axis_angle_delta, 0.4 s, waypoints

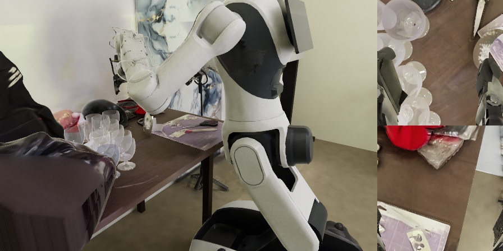R 454 -247 169, 79 13 -60, 14 -99 -2, 120. L 482 137 219, 43 -33 -84, -69 -72 -7, 75. Camera -392 1116 541, 47 -81 -35, -87 -50 0

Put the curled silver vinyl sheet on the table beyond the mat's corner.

left position: -3.1 -4.7 -4.2; rotation: 0.32 0.42 -0.85 17.2; gripper: 5.5
